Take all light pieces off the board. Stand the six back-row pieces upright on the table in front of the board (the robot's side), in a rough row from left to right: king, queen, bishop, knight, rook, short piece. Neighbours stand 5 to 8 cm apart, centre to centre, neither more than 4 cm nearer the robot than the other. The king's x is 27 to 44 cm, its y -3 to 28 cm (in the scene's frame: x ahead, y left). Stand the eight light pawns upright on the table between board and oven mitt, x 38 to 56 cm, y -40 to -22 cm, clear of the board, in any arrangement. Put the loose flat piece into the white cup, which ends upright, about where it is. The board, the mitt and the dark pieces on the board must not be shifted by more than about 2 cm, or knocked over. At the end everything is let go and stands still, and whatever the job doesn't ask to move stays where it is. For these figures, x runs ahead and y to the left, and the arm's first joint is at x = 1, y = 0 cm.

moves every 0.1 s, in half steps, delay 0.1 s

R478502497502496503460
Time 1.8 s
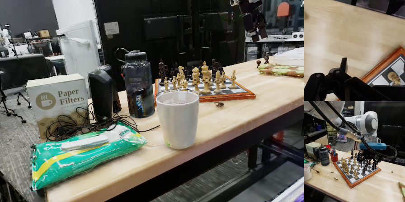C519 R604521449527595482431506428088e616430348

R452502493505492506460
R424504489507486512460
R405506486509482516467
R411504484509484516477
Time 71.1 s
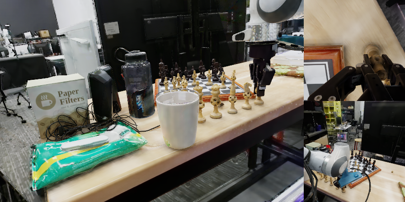C519 R585560411500600500493500400025e634435321

R500502497500500500514
R500502497500500500507
R500502497
hold
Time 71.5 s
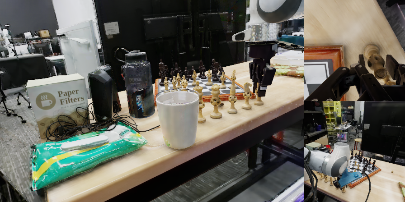C519 R585560411500600500493500400039e635435321

R500480497
R500458497
R496422501500502500500
R488392507500504500500
R460374520501514502500
R434368529501524502500
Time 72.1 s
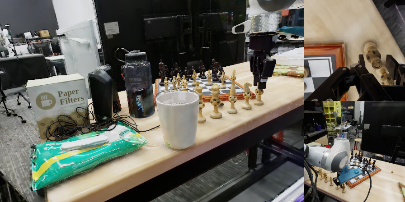C519 R584549413500600500491500400039e637436318

R415398534500530503500
R406430538497532500500
R406460541494532499500
R428484531493524498500
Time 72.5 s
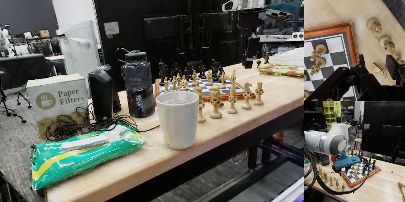C519 R575535417499600503477503403039e637436318

R426498535492524499500
R419502538492528499500
R406504545493532500500
R422504539496522501500
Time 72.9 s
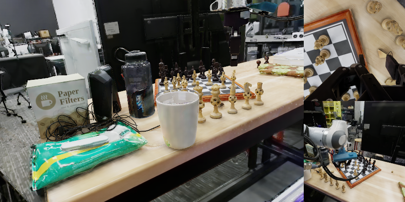C519 R566534421500600501464501407039e630433325

R417510542496522501500
R411512544497526502500
R400514550498532504500
R416512541498524504500
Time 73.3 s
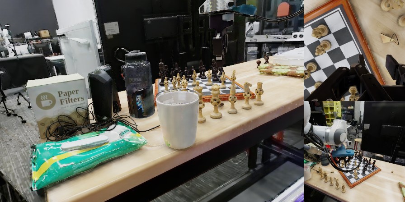C519 R556535426501600501452501412039e622431334

R414516542498524504500
R409516546498526504500
R400516550498530504500
R397518549498530504500
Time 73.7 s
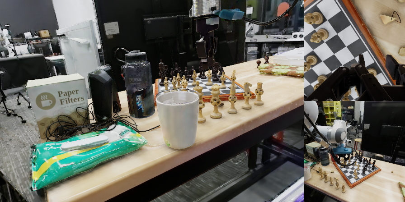C519 R546537432502600501441502420039e615430342

R403520548498528504500
R414520542496524505500
R426518535496520505500
R445512526498512504500
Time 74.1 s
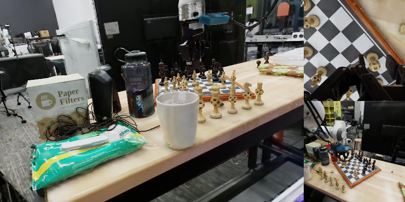C519 R536539437502600501430502429039e607431351

R456516518498508504500
R462518513499506506500
R468520511499506506500
R470520510499504506500
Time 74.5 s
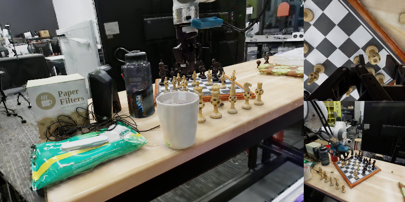C519 R531541439502600500426501432039e604432355

R470520510499504506500
R470520510
R469520508
R473516508498502504500
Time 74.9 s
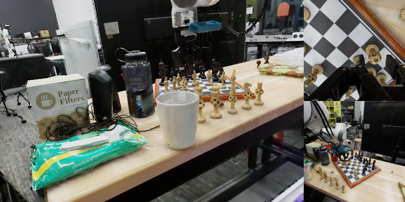C519 R530544440501600500425501434039e602433357

R475510506
R478506507
R479502506
R480502503
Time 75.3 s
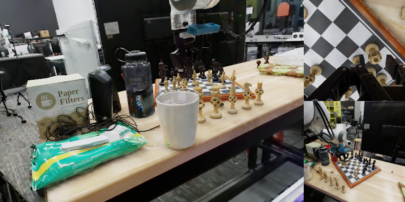C519 R530545441502600500425501434039e601433358

R480502503
R482502503
R488502504
R495502504
